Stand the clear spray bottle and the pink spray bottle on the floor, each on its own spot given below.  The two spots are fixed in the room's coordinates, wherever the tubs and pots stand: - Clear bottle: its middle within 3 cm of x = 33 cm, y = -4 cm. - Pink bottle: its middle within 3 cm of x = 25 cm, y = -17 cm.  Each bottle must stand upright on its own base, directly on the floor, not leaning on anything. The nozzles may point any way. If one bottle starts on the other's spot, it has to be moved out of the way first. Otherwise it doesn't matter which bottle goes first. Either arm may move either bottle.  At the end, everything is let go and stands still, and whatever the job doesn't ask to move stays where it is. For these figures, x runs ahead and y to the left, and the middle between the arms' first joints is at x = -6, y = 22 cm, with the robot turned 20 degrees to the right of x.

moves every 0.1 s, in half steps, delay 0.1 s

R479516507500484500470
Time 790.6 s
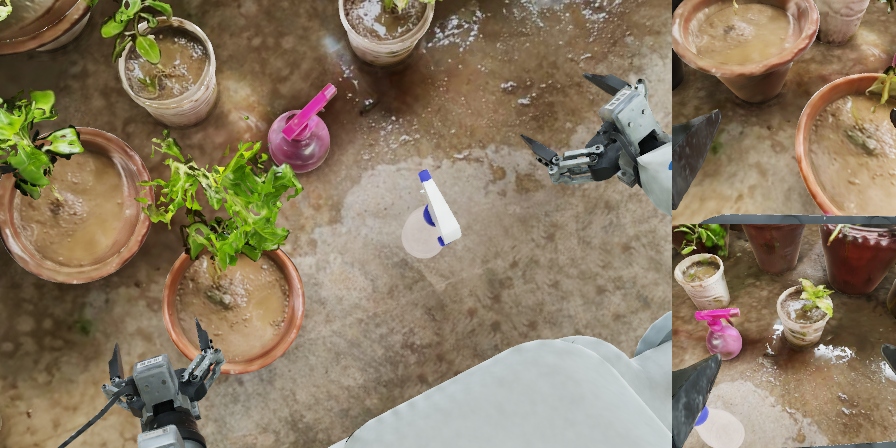C580 R559769334443557559571498570102e633722206 L442809272475558577595500531101e483731132

R455532514498468499470
R444546524499460497477
R440548527499456497493
R439552526498454499500e551504651
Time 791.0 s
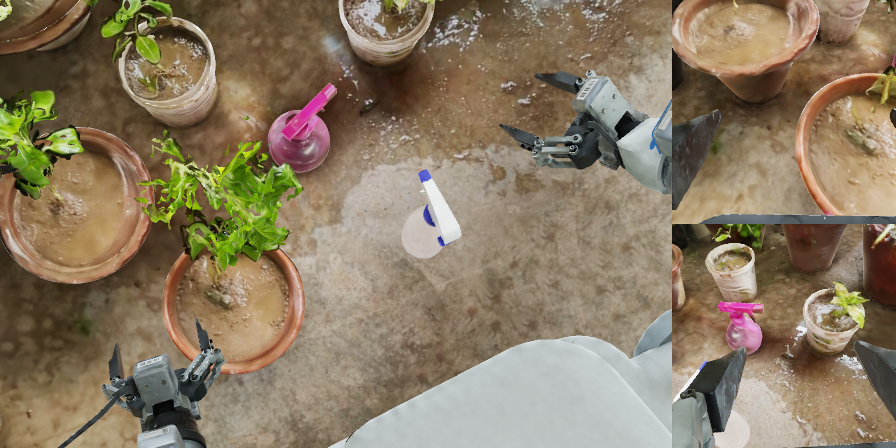C580 R550775336431557545554499584073e640724222 L442809272475558577595500531101e483731132

R440552527498456499500e536500655
R441554525499456497500
R440552527499456497500
R441552529499456497500
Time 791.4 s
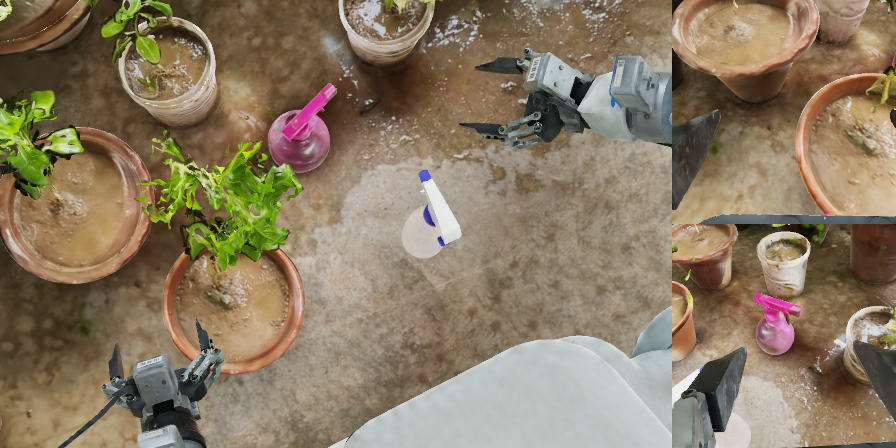C580 R537784340421558520523499597073e646725252 L442809272475558577595500531101e483731132

R441552529499456497500
R441550531499456497500
R438548532501456498500
R436546536501456498500
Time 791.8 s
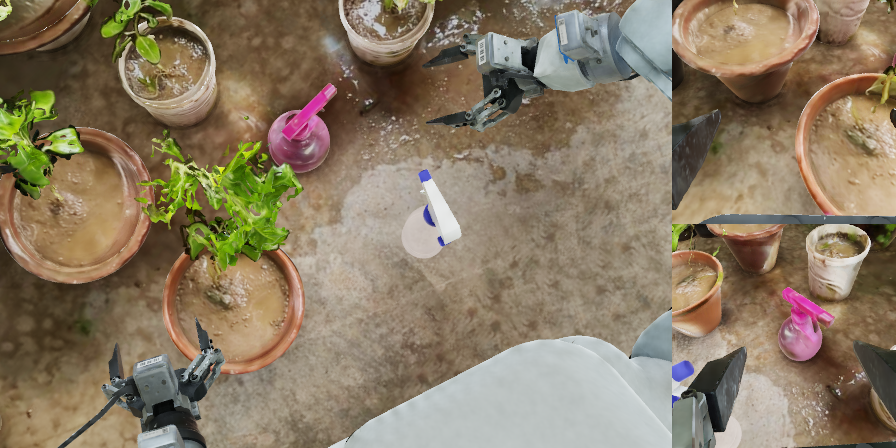C580 R525794344420559493491500600073e637731279 L442809272475558577595500531101e483731132

R434546535501456498500
R433544537501458498500
R434546535501458498500
R437546534501456498500e360494610
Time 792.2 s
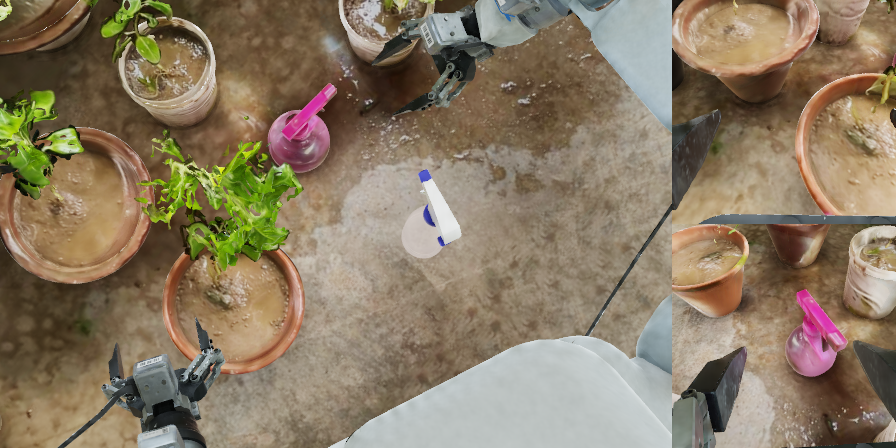C580 R512804348427560467459499591073e614740299 L442809272475558577595500531101e483731132

R438546537499458497500e347474611
R448544535500462496500
R452542530500466496500
R482528524501482494500
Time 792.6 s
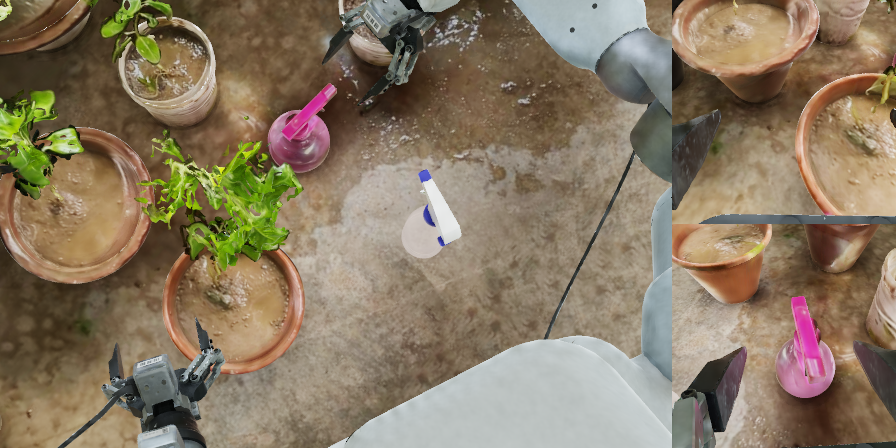C580 R498811352439558447434498575073e587736318 L442809272475558577595500531101e483731132

R513522524505492489500e454464531
R517510515503500495500
R504502500
R502502501
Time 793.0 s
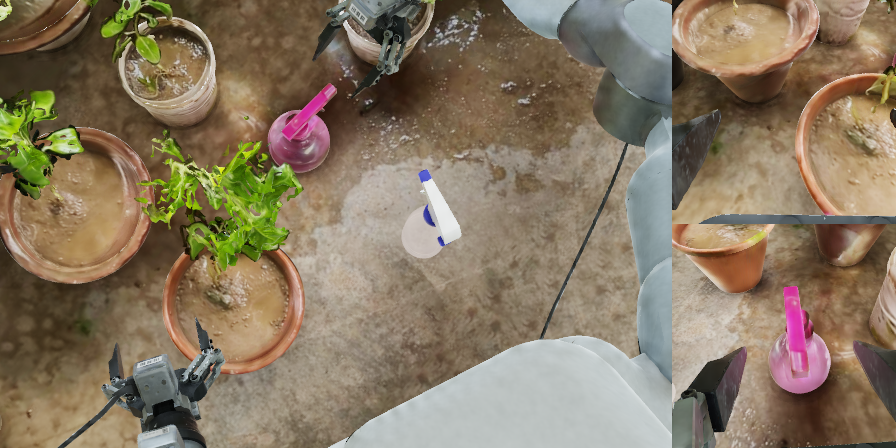C580 R497814355444561444429500571073e576729325 L442809272475558577595500531101e483731132

hold
hold
hold
hold
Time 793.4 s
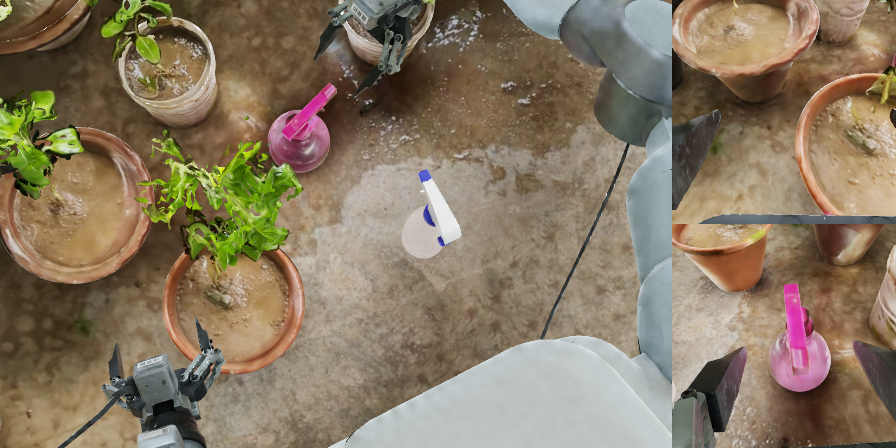C580 R498815355444561444430500571073e575729325 L442809272475558577595500531101e483731132

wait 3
R486522487500496500500
R473544474500492500500
R464552460499492497471
R466550464499496497471
R476540471501500498479
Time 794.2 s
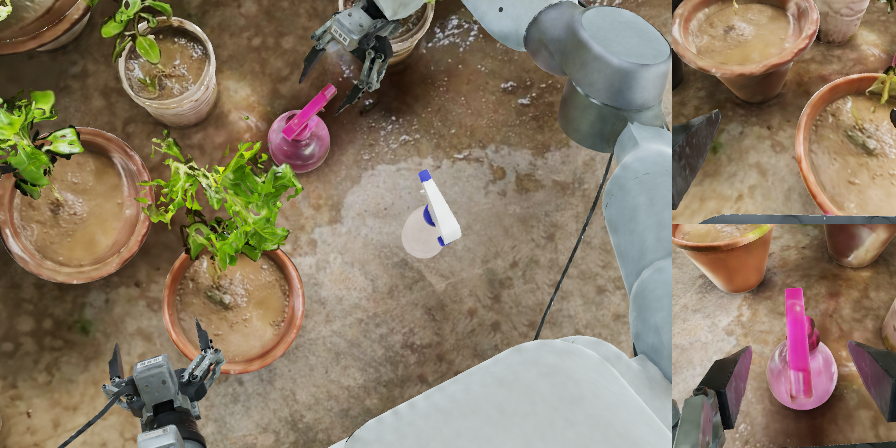C580 R491822350446561442426499568058e567731324 L442809272475558577595500531101e483731132

R483534472499500497494
R496518485498500499460e495502497
R498508495500500500460
R507506503502500496465
